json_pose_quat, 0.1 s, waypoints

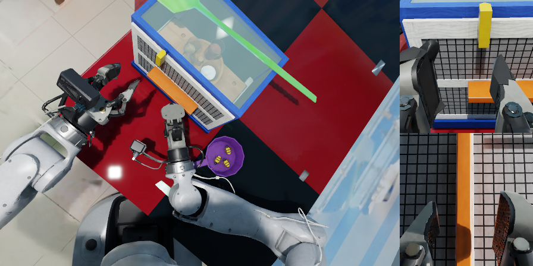R 435 -72 173, 99 16 0, 0 0 100, 44. L 477 35 296, 74 -67 1, -67 -74 0, 37. Camera 297 3 846, 10 -22 -97, -2 -97 22
{"right": {"position": [0.435, -0.072, 0.173], "rotation": [0.459, 0.457, 0.538, 0.539], "gripper": 0.044}, "left": {"position": [0.477, 0.035, 0.296], "rotation": [0.253, 0.656, -0.252, 0.665], "gripper": 0.037}}

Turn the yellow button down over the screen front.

{"right": {"position": [0.373, -0.063, 0.179], "rotation": [0.458, 0.455, 0.540, 0.540]}, "left": {"position": [0.464, 0.053, 0.295], "rotation": [0.251, 0.658, -0.253, 0.664], "gripper": 0.038}}
